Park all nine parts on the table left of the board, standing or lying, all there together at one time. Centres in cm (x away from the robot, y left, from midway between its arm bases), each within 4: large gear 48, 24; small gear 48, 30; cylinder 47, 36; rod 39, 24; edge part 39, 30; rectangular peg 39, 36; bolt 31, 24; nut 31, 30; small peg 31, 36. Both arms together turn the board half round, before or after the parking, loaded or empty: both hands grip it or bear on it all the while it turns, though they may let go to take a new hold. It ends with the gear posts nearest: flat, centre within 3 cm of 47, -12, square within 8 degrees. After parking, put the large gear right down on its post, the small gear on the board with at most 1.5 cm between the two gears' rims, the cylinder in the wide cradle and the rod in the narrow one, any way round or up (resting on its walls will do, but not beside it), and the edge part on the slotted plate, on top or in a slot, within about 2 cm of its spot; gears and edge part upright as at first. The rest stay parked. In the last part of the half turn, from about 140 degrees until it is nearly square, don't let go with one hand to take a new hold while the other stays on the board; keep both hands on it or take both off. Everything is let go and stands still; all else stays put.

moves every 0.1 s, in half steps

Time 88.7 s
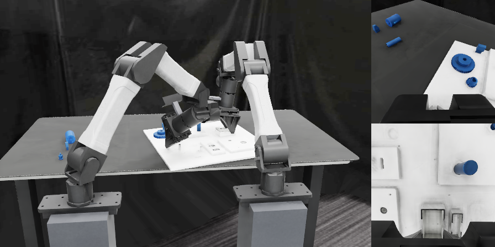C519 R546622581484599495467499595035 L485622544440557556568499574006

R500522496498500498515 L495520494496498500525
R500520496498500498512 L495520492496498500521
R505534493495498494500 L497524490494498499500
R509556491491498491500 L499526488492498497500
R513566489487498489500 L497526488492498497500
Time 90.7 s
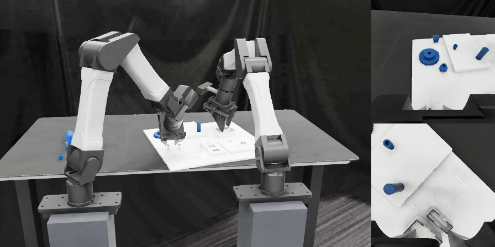C519 R540621584476595520554496584059 L488619544491558581599498512030

R497444528529622532500 L537430527528606503500
R499434534535624527500 L532436519528604503500
R499434534538626525500 L527446510525604506500
R500440524536626521500 L522462496516604505500
R503450512533626515500 L516478482509604505500
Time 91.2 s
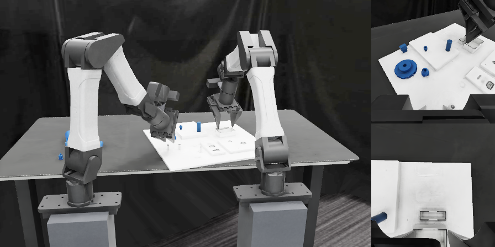C519 R540618583491589544597497525058 L487618546535556575591500458030

R504460498529624507500 L518482474508606503500
R509468483524624502500 L517482468508608501500
R514466479524624500500 L519484462508608499500
R518468478526624496500 L516488458504606498500
R521468470525622492500 L519482468507602493500
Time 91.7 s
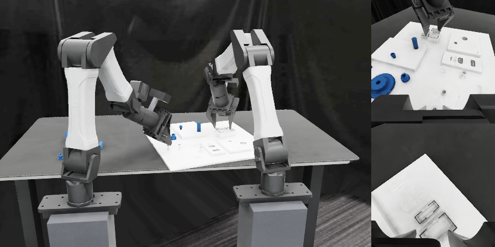C519 R538618580527584548590496456058 L487618544571555544553500415030

R523470464523620488500 L518482472507600491500
R518470474523618486500 L510484475509592491500
R511478485525618486500 L504486480509586493500
R503492494519594490500 L499486492512566497500
R500498496514570495500 L498488504512548499500
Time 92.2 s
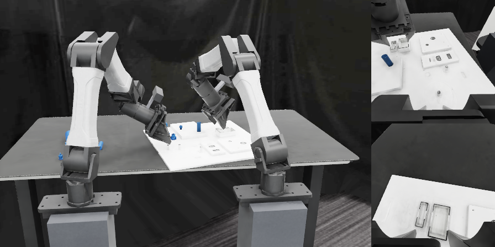C519 R535616581555576534549503413058 L489617546585551511510504401030

R507494489508544495500 L498488498508530499500
R513488489504526498500 L497488494504518498500
R515484489500516496500 L495486492502510498500
R511486493500508496500 L496484498
R510486497500506498500 L496484504
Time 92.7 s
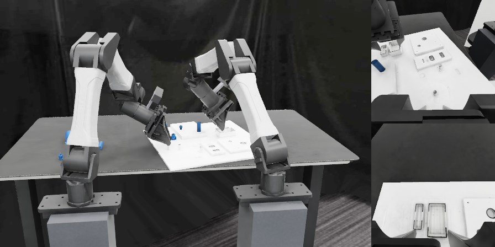C519 R535617580562574526533506406058 L489617544586551501497506400030

R508488497 L497482506
R506488497 L497484508
R504492500 L499488506
R504496500 L500494502
hold
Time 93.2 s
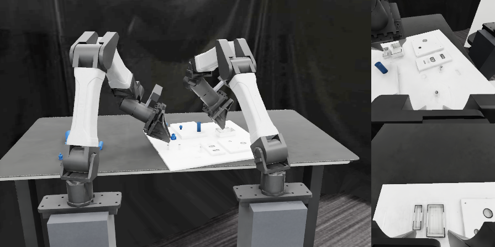C519 R536615580562574525532506405058 L488616545587550501497508400030

hold
hold
hold
R504510500498498498494 L502508498498500500500
R508522495496498496494 L506518495494500501500
R507532493492498497500 L505530493492500503500
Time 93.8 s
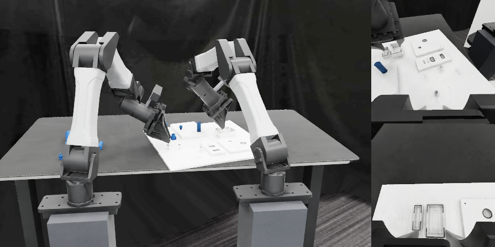C519 R536615579563574525532505405049 L488616545587550501496507400030

R509544491489500495500 L503538492488500503500
R509548491489500495500 L501538492490498503500
R509546491489500495500 L501534492490498503500
R507530493494498497500 L503524494494498503500
R506518495 L502520496
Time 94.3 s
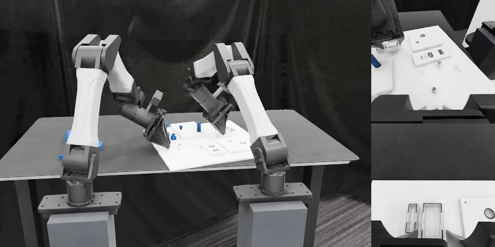C519 R536621578564573522532500405051 L488620544586551498496502400030

R506512497 L502516496
R506512497 L502514498
R506512497 L502514498
R506512495 L502514498
R504512498 L502514498
R504510498 L500512498
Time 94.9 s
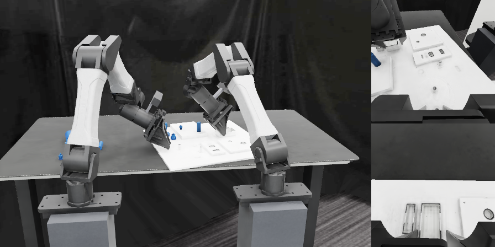C519 R537622578565573521532499405051 L488621544586551498497501400030

R502504502 L500510496
R502504502 L499510494
L499508492
L499506494
L498504498
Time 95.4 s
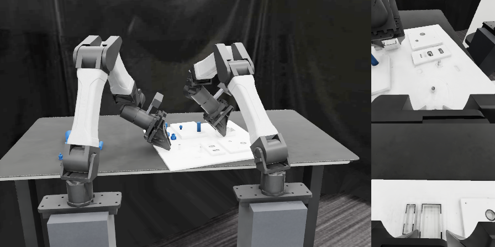C519 R537623578565573522532499405051 L489622544586551498497500400030

hold
hold
hold
R500500498500500500469 L498500502500500500470
R500498500500502500469 L498500500500500500470
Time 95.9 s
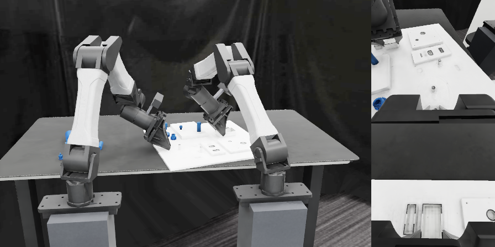C519 R537623579565573522532500405038 L488623544586551498498500400011

R500498498498500500481 L500498500500500500485
R501498494496500500485 L498498502502502500495
R501498494496500500485 L500498502502502500495
R501498494498500500485 L500498502502500500495
R500482498 L500482502
R498464502 L500464502
R498466502 L500466502
R498466502 L500466502
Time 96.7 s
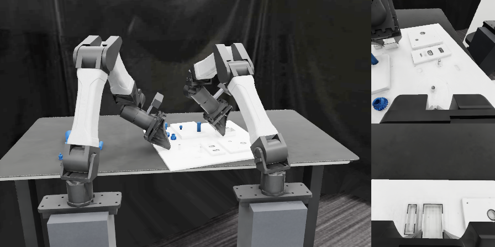C519 R537623579564574521532499405036 L488623544586552498498500400006

R498466502 L500466502
R498466502 L500466502
R498466502 L500466502
R498466502 L500468502
R498466504 L502468500
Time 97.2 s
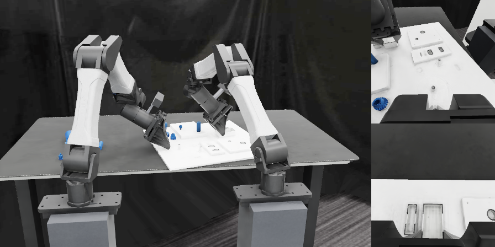C519 R537622578564574520532498405036 L488622543585553497497499400006

R500468504 L504470500
R503470508 L506476503501502494495
R503476510506500497490 L507484507503502494495
R503478514508500497490 L507488509505502493495
R503480514508500497490 L507490509505502493495
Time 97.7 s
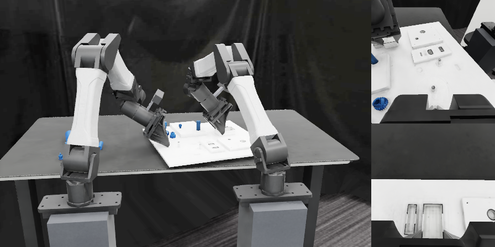C519 R536621577563575519532497405036 L488620542584554497498498400006

R503482514508500497490 L507492509505502493495
R503484512508500497490 L507494509505502493495
R503488512508500497490 L507494507506502495495
R501490510506500497490 L505496508506502495495
R501490510506500497490 L505496508504502496495
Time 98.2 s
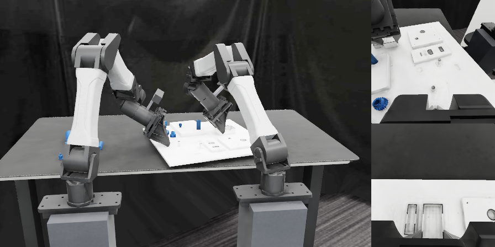C519 R536620578564574519532497405036 L488619543585553497497498400006

R501490510506500499490 L505496506504502496495
R501496506 L504498504
R500498504 L504498502
R500498504 L504498502
L504498502
L504498502
L502498502
L502498502
L504498502
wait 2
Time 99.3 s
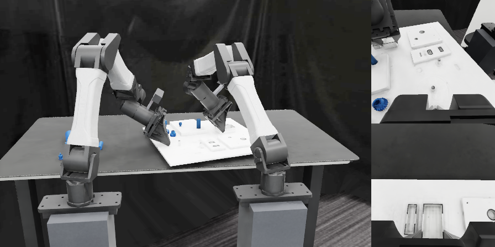C519 R537619578564574520532497405036 L488619543585553497497499400006

hold
R500496502502498500490 L504498502502498498495
R498494504 L504496500
R493492509500490500490 L507496493500492498495
R489492511500484498490 L511494485500488500495
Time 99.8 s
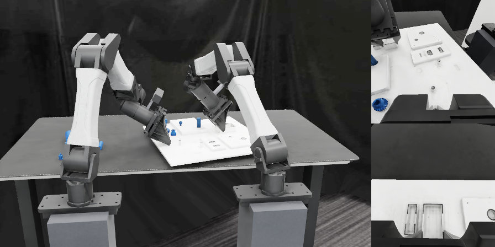C519 R537619579564574521533499405035 L489619544586552498497501400006

R479492516498474498490 L514492477498480500495
R474490518496468500490 L515488468496474502495
R466486525498460500490 L521486464496466504495
R459484536502454502490 L523486470499460506495
R452482545504450504490 L528490477499454508494
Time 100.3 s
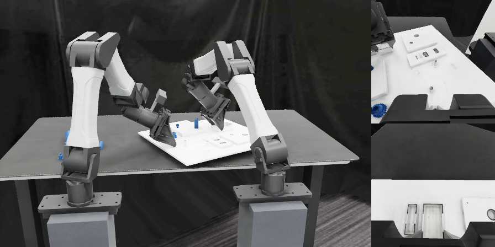C519 R535618581561573530549494413035 L494617537588548506507499400006

R446482551507448505490 L529492485499450510494
R443480555509446507490 L530494495499446510494
R437478556509446509490 L530496499499442508494
R431476554511444509490 L531496505501440508494
R425472555513442511490 L529496509501438508494
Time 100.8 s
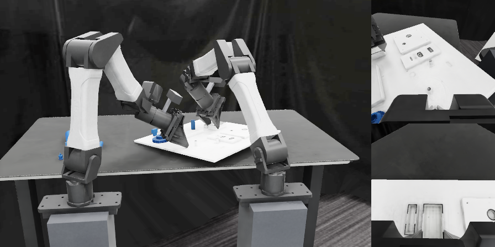C519 R530619586551574544573489433035 L505616531584550522526497404007

R421468553513440513490 L529496513503436506494
R413466554514440517490 L528494518503434506494
R408466551512438517490 L528494524502432504494
R404468547512436519490 L527496528502432504494
R401468543512434521490 L529498532502432504494
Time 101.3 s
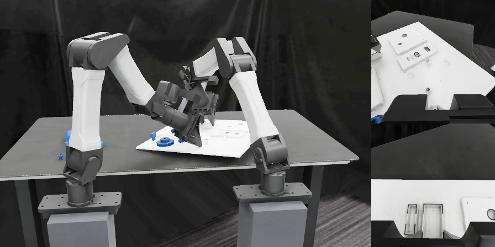C519 R524618589537575555589488457035 L515614530576551540548498412007

R399470541512432521490 L532500537502432504494
R401470543512432521490 L534504547502432504494
R401470541512432521490 L533506551502432504494
R405470535510436521490 L527506552502436504494
R406470529510440521490 L519506551502438504494
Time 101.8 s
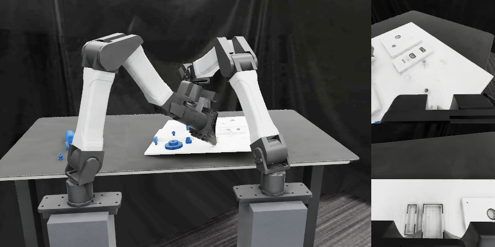C519 R517618592519576562598488485035 L527614533565552555566497425007

R412470524510446523490 L508506547505444506494
R415470520510452523490 L500506544505446506494
R421470517510460523490 L489506539505454506494
R427470517510466523490 L483504536507458505494
R433468516510472523490 L479504532507462505494
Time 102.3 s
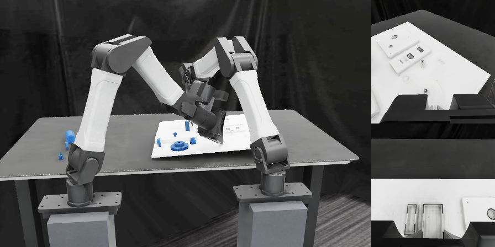C519 R514618592509577563599489499035 L532615535559553561574496432007

R435468516510474521490 L475504530507464505494
R437468518512476521490 L473502531509466505494
R437466518512478521490 L472502529509468505494
R441468517512478521490 L472502529509468505494
R447468519512482519490 L472500529509470507494
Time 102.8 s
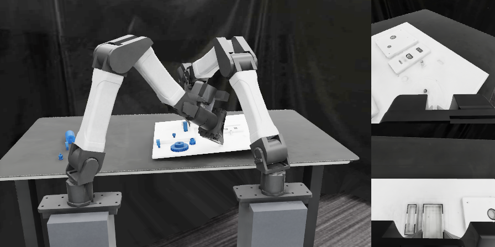C519 R510619592503578563599491506035 L532615536557553563576495436007

R460468522512488519490 L472500529509474507494
R472468523511494515490 L474498526509478507494
R482472524511498513490 L476498522509482505494
R492480521509500509490 L480498518507484505495
R493486517507502505490 L483498514504488504495
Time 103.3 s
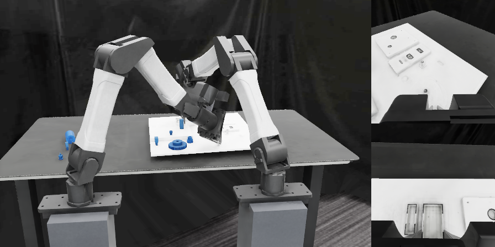C519 R506616592495576565599497511035 L530615538551552568581499441006

R495490514506502503490 L485498511504490504495
R499492512 L489498509502492502495
R499494510 L491498507
R501494508 L492498505
R503496506 L494498503
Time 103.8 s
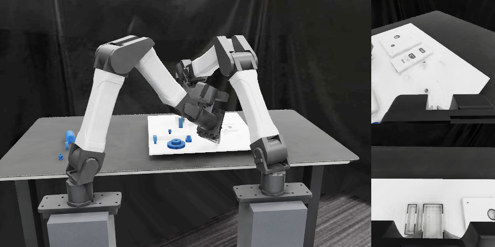C519 R505615593494575566599499511035 L529615539548552570582501443006

R503496506 L498498502
R503496506
R502498504
R502498504
R502498504
R502498504
R502498504
R502498504
R502498504
R502498504
R502498504
hold
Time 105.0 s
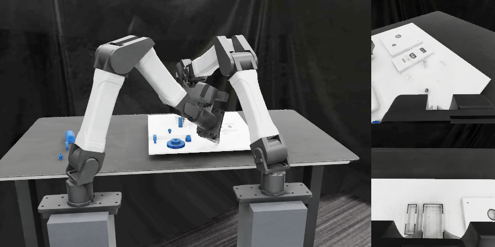C519 R505615594494574567599499510035 L529615539547552571583501444006

hold
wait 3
R495506512506500503490 L510498503503504494495
R488508525513500507490 L517496511509504487495
R488522525513500507490 L519508508509504487495
R490536521511500507490 L517522507507504489495
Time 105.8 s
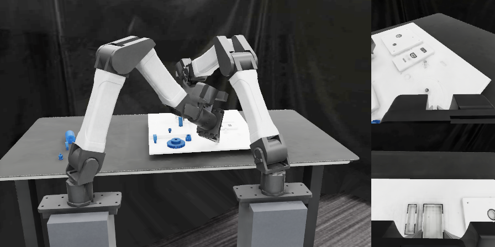C519 R505613596494572569599498510035 L529615541547550573584500446006

R491554511505500506490 L512534499505504491495
R494572501498500504490 L509544489502506496495
R501588486490502501490 L502554480496508502494
R506598475484502499490 L495564472491508507494
R504596474484502499515 L495560470491510507524
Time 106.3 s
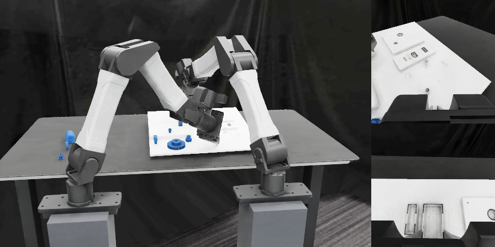C519 R505613598494569572599498511036 L529617543546547575585501448007

R504594474484502499515 L495558470491510507524
R504592474484502499512 L495554470491510507522
R513622443465500493500 L489566465487510511500
R523656420451498486500 L483574463485510515500
R526672409442498483500 L480576462484510518500
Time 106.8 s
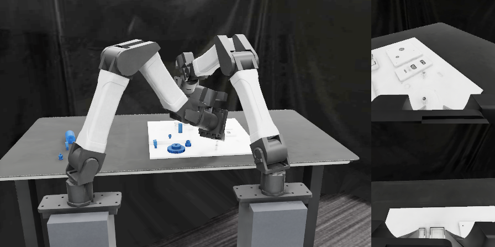C519 R502604606490555583599504509047 L531615544549543576585498447031

R528670409442496481500 L479576464484508518500
R528662415446496481500 L481568470485506515500
R525624423454496484500 L486530481493504509500
R521568440467498487500 L493490493498502502500
R514502461481498494500 L500456502506500495500
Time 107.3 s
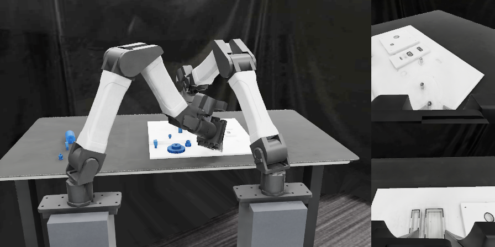C519 R503619600492565575600501509047 L530623540549549572583499444031

R511472469488498497500 L502436504507500493500
R516458460489498495500 L502436504509500493500
R520446452489496493500 L503440506510500495500
R557428443491494493500 L501450506510500497500
R589412440495490492500 L498460504508498499500
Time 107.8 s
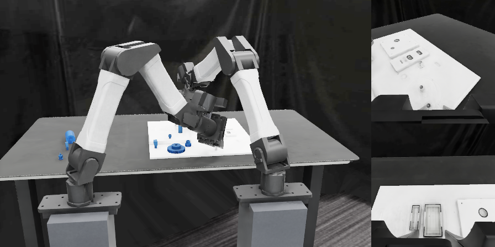C519 R506615596491567574599502510047 L530620540550548572583499444031

R633414436495490492500 L498462504508500501500
R657422438495490490500 L498464504506500501500
R661434435495490490500 L490462497502502504500
R650446430493486491500 L481466492499504508500
R640450427491484493500 L444476483484508518520
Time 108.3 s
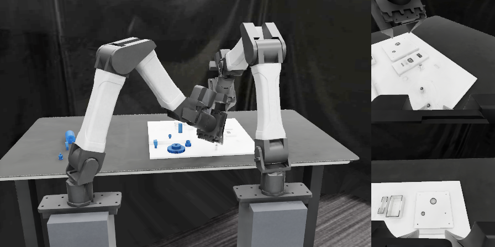C519 R535603589493566575600501508047 L530616539550548572582500443031

R636450425491480493500 L412484478468512527520
R631450418493476495500 L363494478451512537510
R626452408493470495500 L328504482440510546500
R612460387494460497500 L328514487440506548500
R599468375496450496500 L348510488444506543500
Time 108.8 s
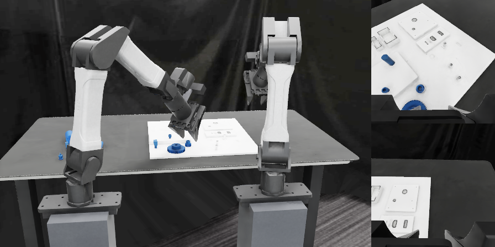C519 R570593577489564576599500515047 L503612539538575554582500442051

R575480349496442502500 L399510491462506528500
R555488330497434506500 L438510500477504516500
R536488324503428510500 L472508503489504507500
R524484327509424511500 L493500507
R515486332511426509500 L501496510
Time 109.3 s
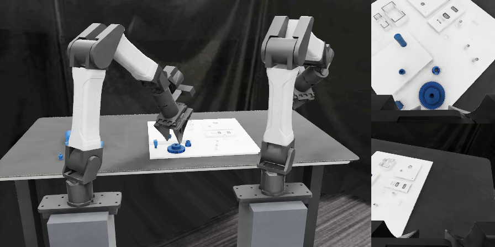C519 R591591553470562573592500538047 L492614537531584543581500441051

R510482342511428507500 L501494514
R508478389508442503500 L501494516
R507484425506458501500 L501494516
R490482453504470502500 L501496516
R475478472502478502500 L501502510
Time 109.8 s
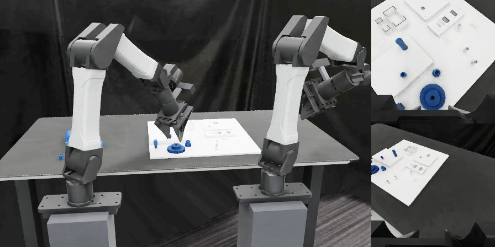C519 R600593533452559564579498561047 L492613539532584544581500441051

R472474484502486502500 L498506504
R479474490500490504500 L498506500
R483474491500494504500
R485476491500494504500
R485480491498496504500
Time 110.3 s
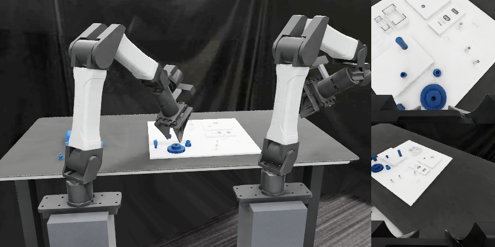C519 R599591533450558564576496564047 L492614539532584543580500441051

R485488489496498504500
R487494491496500504500
R491496495
R496496498
R498496500
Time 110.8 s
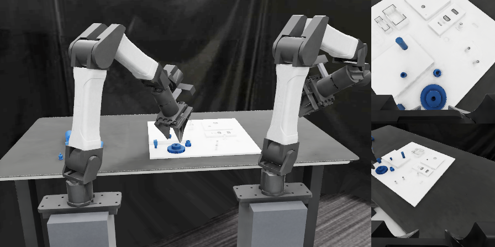C519 R598590531447558562576499565047 L492614539532584543580500441051

hold
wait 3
L507506511
L516512523498498502500
L514528523496498504500
L507540513493498507500
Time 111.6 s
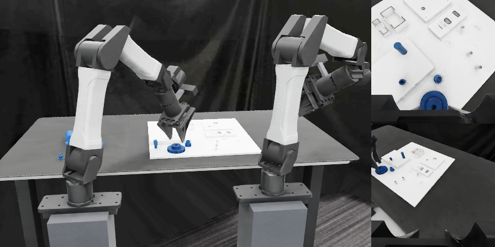C519 R597589531448558563576498565047 L494616543531585542581500441051

L498540498493498507500
L496530496494500505500
L498514496
L498508498
L498506498
L498506498
L498506498
L498506498
L498506498
L498506498
L498506498
L498506498
L498506498
L498506498
L498506498
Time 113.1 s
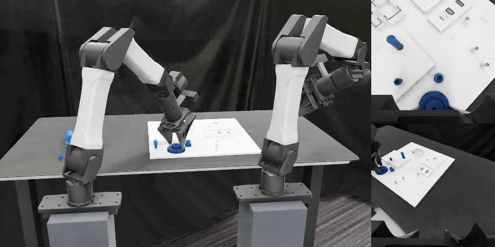C519 R597589531448558563576499565047 L494620542529587539580500441051

L498504498
hold
hold
hold
hold
